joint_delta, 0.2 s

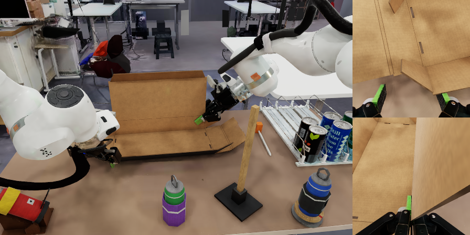R joints -1 40 17 -88 50 123 -115, 681 -102 43, -5 78 -62, 100 8 3, 4. L joints -26 -3 10 -152 44 169 -46, 479 250 25, 42 2 -91, -18 -98 -10, 84. Camera -149 53 564, 85 -7 -52, -8 -100 0

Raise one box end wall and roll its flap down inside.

R500498499497499499501496 L491502517487431537550500
